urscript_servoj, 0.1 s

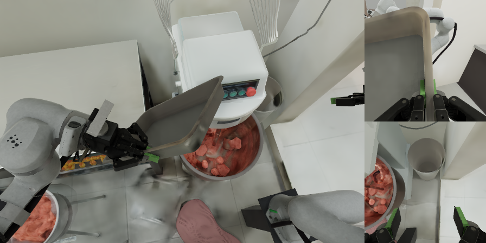R joints -7 -53 -28 -150 -9 128 -23, 351 -691 159, 51 1 -86, -2 -100 -2, 88. L joints -44 -19 13 -121 -76 93 90, 265 35 348, -51 -84 -17, -86 47 21, 10. Camera 126 2 866, 37 -10 -92, -26 -97 0
servoj([-0.1155, -0.9258, -0.4846, -2.6182, -0.1644, 2.2283, -0.4082]) # right
rq_move(0) # right
servoj([-0.7679, -0.3380, 0.2333, -2.1188, -1.3248, 1.6297, 1.5749]) # left
rq_move(226) # left

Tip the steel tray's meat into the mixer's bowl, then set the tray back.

servoj([-0.7072, -0.4108, 0.2364, -2.1801, -1.1798, 1.6998, 1.6728]) # left
rq_move(255) # left
